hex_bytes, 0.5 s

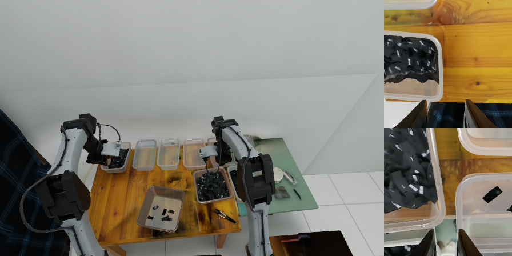R 112 795 510, 0 100 1, -7 -1 100, 21. L -403 727 485, 6 99 11, 5 10 -99, 32. Camera 887, -2 74 68, 100 3 0

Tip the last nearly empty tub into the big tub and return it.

7977D48438147F580DCC0800800800800800800ACA
